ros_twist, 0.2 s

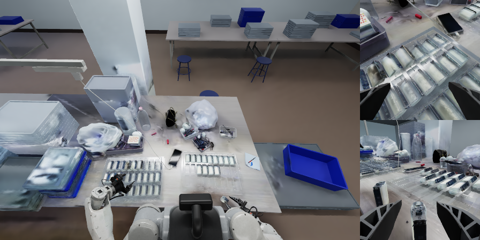R 162 -282 83, 70 70 -16, 70 -71 -4, 50. L 275 422 167, 63 -36 -69, -56 -82 -8, 80. Camera -46 59 1202, 64 0 -76, 1 -100 0

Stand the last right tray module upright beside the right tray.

right_twist: {linear: {x: 0.019, y: 0.008, z: 0.057}, angular: {x: -0.02, y: 0.06, z: -0.05}}
right_gripper: {position: 0.050}
left_twist: {linear: {x: 0.008, y: 0.024, z: -0.010}, angular: {x: 0.14, y: 0.10, z: -0.19}}
left_gripper: {position: 0.080}
